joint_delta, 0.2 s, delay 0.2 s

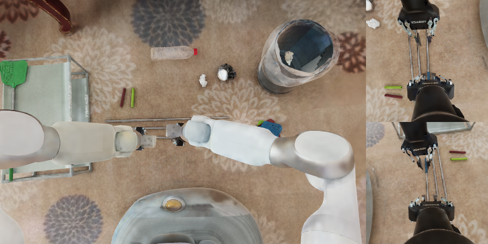R joints 1 67 -84 74 47 -26 -14, 392 -2 59, 3 33 -94, 99 -11 0, 30. L joints -25 -75 124 -85 -70 13 -2, 388 115 66, 11 -11 -99, -99 8 -11, 21. Camera 309 -32 1063, 14 -2 -99, -4 -100 1

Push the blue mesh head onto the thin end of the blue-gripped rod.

R529364474560490516484570 L561447400598489511592499
